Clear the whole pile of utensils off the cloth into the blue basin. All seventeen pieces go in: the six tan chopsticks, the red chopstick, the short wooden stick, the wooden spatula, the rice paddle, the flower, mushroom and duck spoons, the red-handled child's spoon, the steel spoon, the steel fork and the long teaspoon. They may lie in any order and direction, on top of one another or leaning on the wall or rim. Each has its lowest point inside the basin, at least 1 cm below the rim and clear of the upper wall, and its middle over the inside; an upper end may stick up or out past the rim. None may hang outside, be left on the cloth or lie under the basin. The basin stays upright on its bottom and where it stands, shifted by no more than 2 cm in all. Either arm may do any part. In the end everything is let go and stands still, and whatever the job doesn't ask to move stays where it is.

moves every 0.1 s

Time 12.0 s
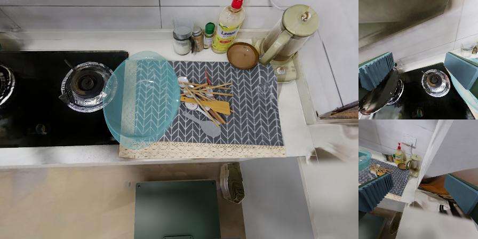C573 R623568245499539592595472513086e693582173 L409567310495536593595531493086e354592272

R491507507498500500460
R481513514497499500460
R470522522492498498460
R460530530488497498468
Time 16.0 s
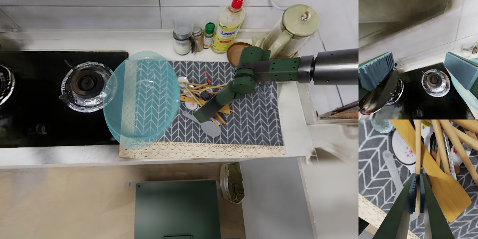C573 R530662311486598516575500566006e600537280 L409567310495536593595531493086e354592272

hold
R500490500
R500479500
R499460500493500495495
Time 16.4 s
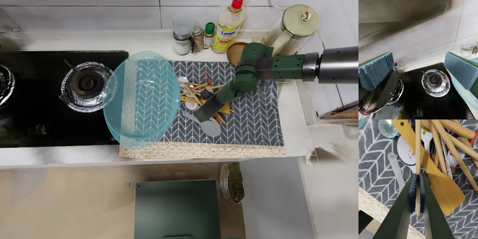C573 R530656311489598514575499567006e600535279 L409567310495536593595531493086e354592272

R500445500487500489495
R499452501489500492495
R499465500492500495495
R499483500496500497495
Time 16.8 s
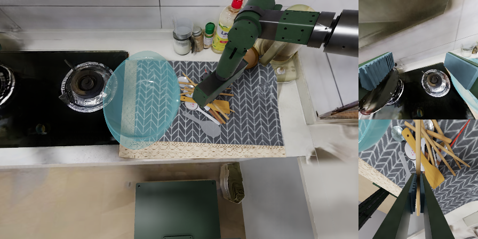C573 R531639312500600500575500566006e598533277 L409567310495536593595531493086e354592272

R499496500
hold
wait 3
R486500500500503500495
R473500501500506500495
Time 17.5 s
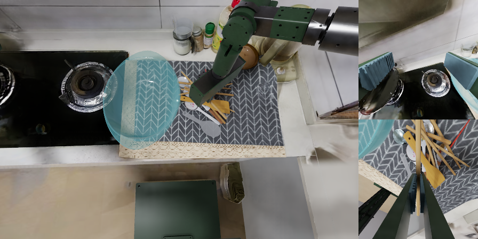C573 R527638312500600500577500563006e593533277 L409567310495536593595531493086e354592272

R453500501500512500495
R437501501500519500495
R431502500500522500495
R432501500500523499495
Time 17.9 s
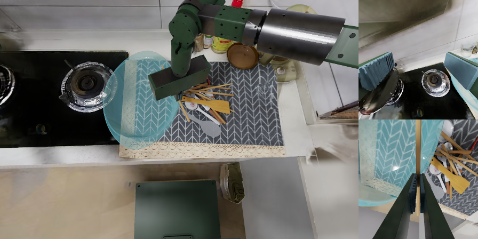C573 R500637312499600500593500537006e571540276 L409567310495536593595531493086e354592272

R434510499500522499495
R434519499500521500495
R451537499500514500495e459553505
R469553497500507500495e483570518
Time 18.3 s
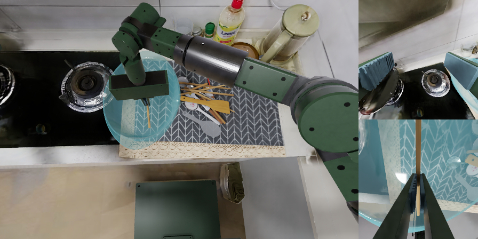C573 R476649311500600501599500512006e549557275 L409567310495536593595531493086e354592272

R485544497499503500495
R495529498
R499514500500500500516
R500505499500500500516
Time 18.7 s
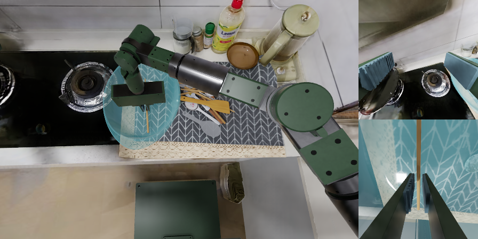C573 R474660311501600500600499510017e548570279 L409567310495536593595531493086e354592272

R500501500500500500507
Re501505502
hold
hold
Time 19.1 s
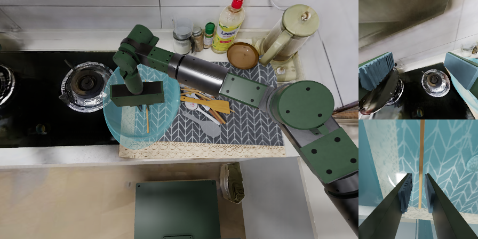C573 R473659311500600500599500510021e548570279 L409567310495536593595531493086e354592272

hold
hold
hold
R508487501500499500500
R516473502500498500500
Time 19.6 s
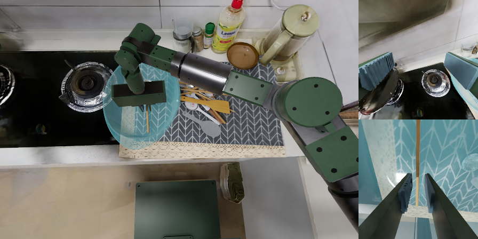C573 R476656311500600500599500511021e551567280 L409567310495536593595531493086e354592272

R528459506500482500509
R539450506500467500509
R545461508500464500500
R548476508500462500500e552485511
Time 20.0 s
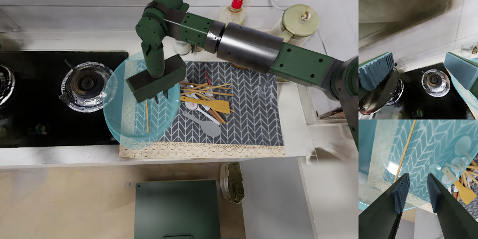C573 R492639313500600500582500558029e568555284 L409567310495536593595531493086e354592272

R550489507500461501500e554493512
R551497509500461501500
R557507509500463500500
R561514509500463500500
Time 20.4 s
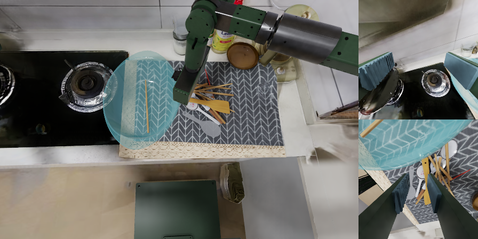C573 R516640317501600499533500594029e590554288 L409567310495536593595531493086e354592272

R549516507500477500500
R535517505500492500500
R518509503500496500500
R505502501
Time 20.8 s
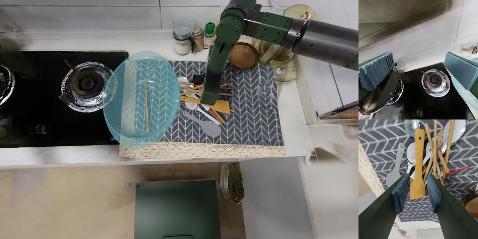C573 R528645319501600499518501598029e603557290 L409567310495536593595531493086e354592272

hold
hold
R498512501
R498524502
R499534501500501500500
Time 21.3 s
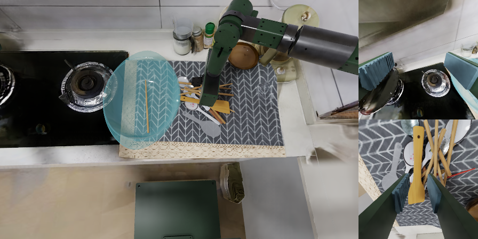C573 R528652320501600500519500598029e603560291 L409567310495536593595531493086e354592272

R499540500
R500530500
R500518500
R500509500500500500470
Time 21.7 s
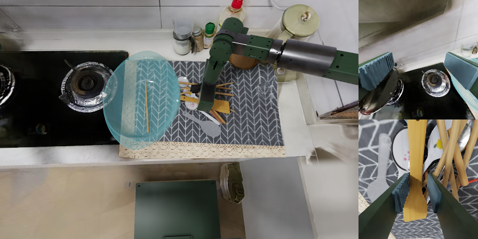C573 R528663320501600499519500598025e602566293 L409567310495536593595531493086e354592272

R500503500500500500470
R500501500500500500480
R500500500500500500480
R500500500500500500480
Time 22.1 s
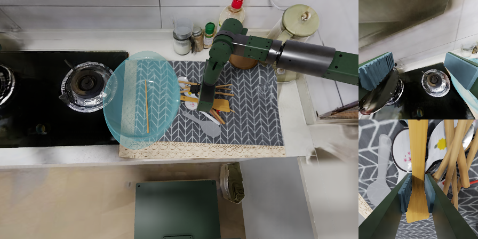C573 R528663320501600499519500598021e602566293 L409567310495536593595531493086e354592272

hold
R501489500
R503478500
R508460500
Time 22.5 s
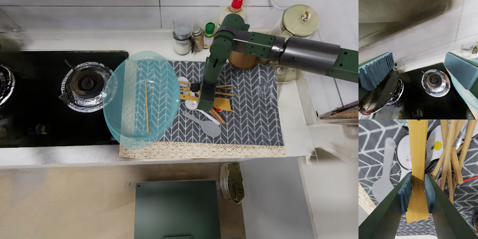C573 R528657319501600500519500598021e603563292 L409567310495536593595531493086e354592272

R512445500
R508451501
R502463501
R500481501
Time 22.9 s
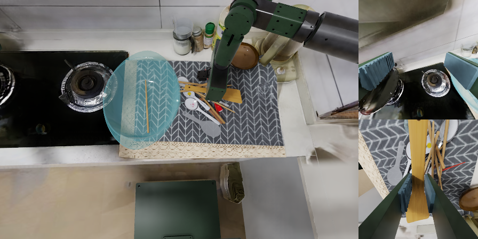C573 R531639320501600500519500598021e606554288 L409567310495536593595531493086e354592272

R500496500
hold
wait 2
R487500499500495500490
R473500497500490500490
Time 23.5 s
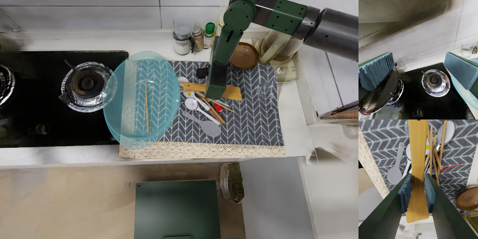C573 R528638320501600500514500599021e602554288 L409567310495536593595531493086e354592272

R454500495500477500490
R439500493500465500490
R439501492500463500490
R444501492500463500490
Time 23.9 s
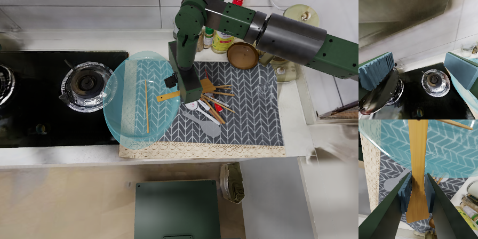C573 R504638317500600500463500593021e581558288 L409567310495536593595531493086e354592272

R445501493500463500490
R445501493500463500490
R443511492500465500490
R442521491500467500490
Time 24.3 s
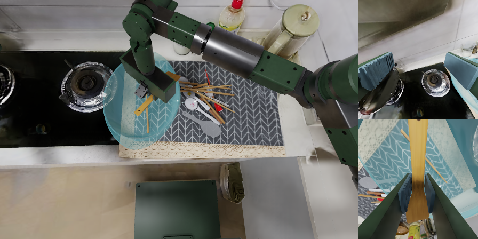C573 R480641314500600501419499559021e559565283 L409567310495536593595531493086e354592272

R460539492499481500490
R480555495499494500490
R493545497
R498530498
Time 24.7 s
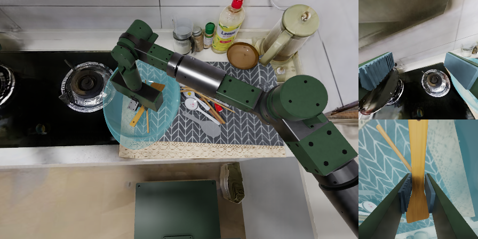C573 R472659312500600500413500549021e548577280 L409567310495536593595531493086e354592272

R500515500500500500516
R500505499500500500516
R500501500500500500509
hold
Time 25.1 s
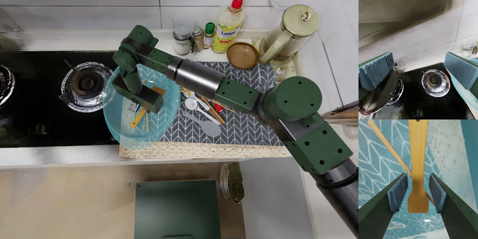C573 R472662312500600499413500549036e548579281 L409567310495536593595531493086e354592272

hold
hold
R506488502
R512476504
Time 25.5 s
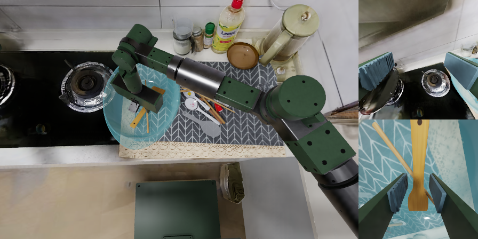C573 R473659312500600500412500548036e550576281 L409567310495536593595531493086e354592272

R522461509500512500490
R530449512500523500490
R542456517501529500500
R552468520501534500500
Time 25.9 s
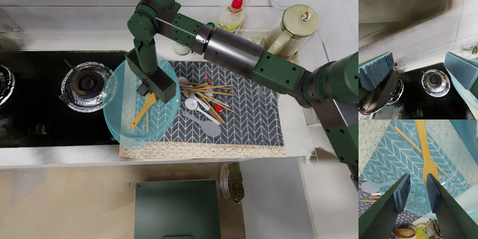C573 R487640318500600500436500577027e564564285 L409567310495536593595531493086e354592272

R559484523500536500500
R561496523500536500500
R560507522500532500500
R559516522500528500500
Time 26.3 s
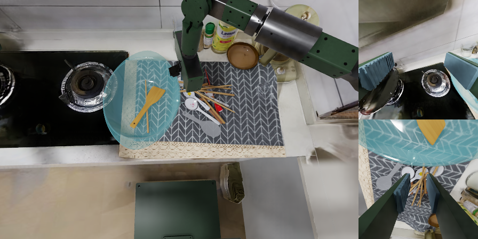C573 R513640328501600500483500599027e585561290 L409567310495536593595531493086e354592272

R545517517500516500500
R530516511500506500500
R515508505
R504502501
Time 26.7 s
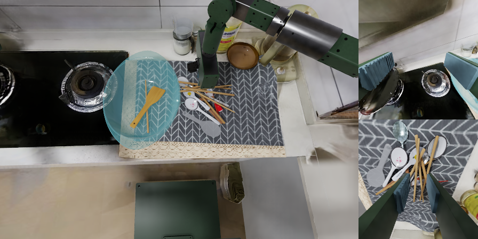C573 R525645333501600500494500600027e595562291 L409567310495536593595531493086e354592272

hold
hold
R509505498500501503492
R518511497500502506492
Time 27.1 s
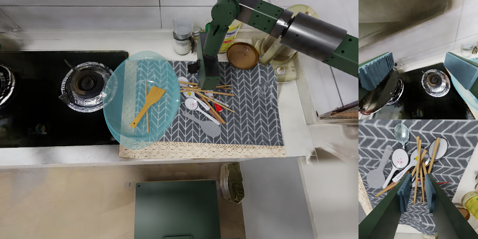C573 R526647332497600500494500600021e601563291 L409567310495536593595531493086e354592272

R530521496500505511500
R538529495500508516500
R526531497499506511500
R509529499499503504500
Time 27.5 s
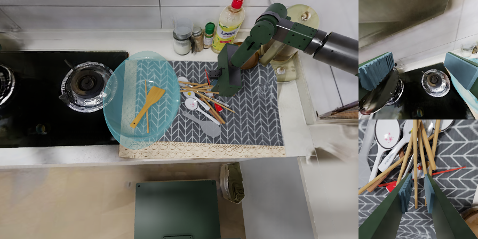C573 R539659331482598501503500600020e623570290 L409567310495536593595531493086e354592272

R499522498
R498515499
R498508500500500500480
R499504500500500500480
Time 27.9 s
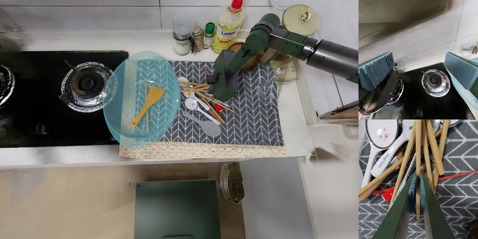C573 R537664331480598500504501600006e622573291 L409567310495536593595531493086e354592272

R500501500500500500495
R500501500500500500495
R500501500500500500495
hold
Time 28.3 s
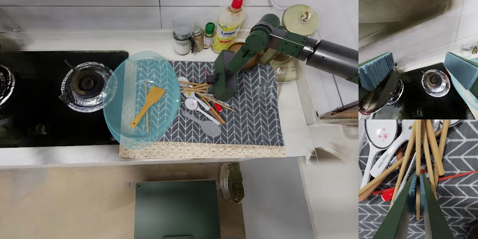C573 R537664331480598500504501600006e622574291 L409567310495536593595531493086e354592272

hold
hold
R500489500
R501478500
R503459501500500492495
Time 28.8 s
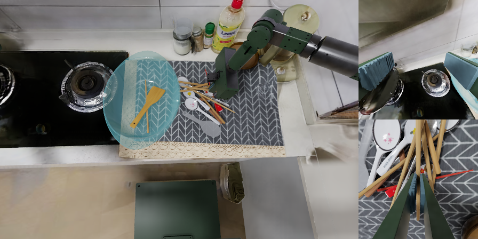C573 R539658331484599500504501600006e621570291 L409567310495536593595531493086e354592272

R503443501500500484495
R499449501500499487495
R498462499500499491495
R499481500500500496495
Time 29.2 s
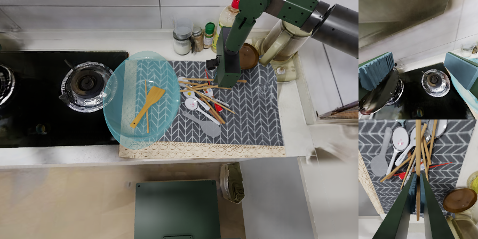C573 R538639331500600500504500600006e609557289 L409567310495536593595531493086e354592272

R499495500
hold
hold
R488500498500505500495
R476500495500510500495
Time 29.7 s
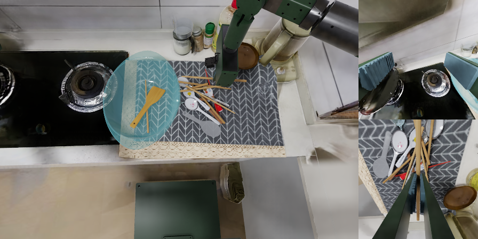C573 R536638330501600500510500600006e606556289 L409567310495536593595531493086e354592272

R460500492500521500495
R449500490500531500495
R449500489500532500495
R452500489500533500495
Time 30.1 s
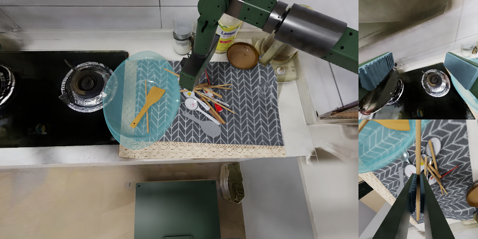C573 R515638326500600500554500584006e588556289 L409567310495536593595531493086e354592272

R454500489500534500495
R456500490500534500495
R456501490500533500495
R454501489500532500495
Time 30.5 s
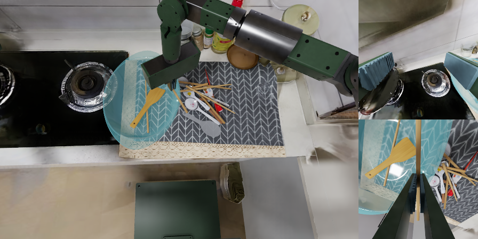C573 R496638322500600501590500544006e570558285 L409567310495536593595531493086e354592272

R452509489500531500495
R450518488500531500495
R464535491499519500495
R480548494499507500495
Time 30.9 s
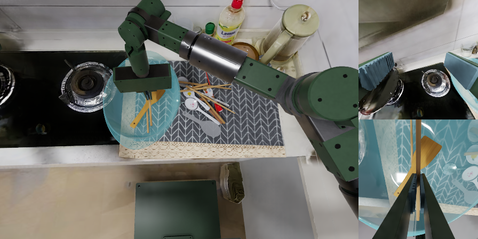C573 R478649317500600500600500509006e553566281 L409567310495536593595531493086e354592272

R491540495
R498527498
R500513500500500500516
R500504500500500500516
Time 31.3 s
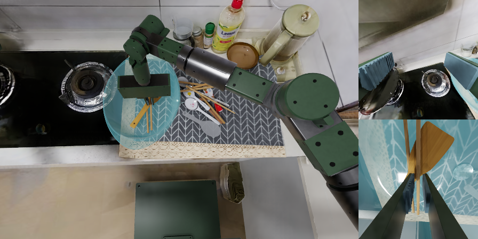C573 R478659317500600499600500507014e551572282 L409567310495536593595531493086e354592272

R500501500500500500507
Re501506502
Re501505502
hold
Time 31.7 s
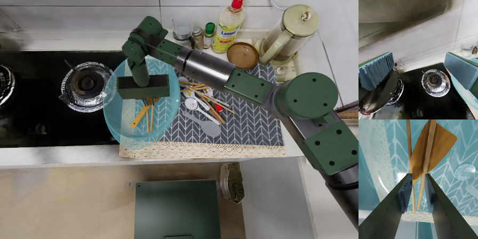C573 R477659316500600499600500508021e551573282 L409567310495536593595531493086e354592272

hold
hold
hold
hold
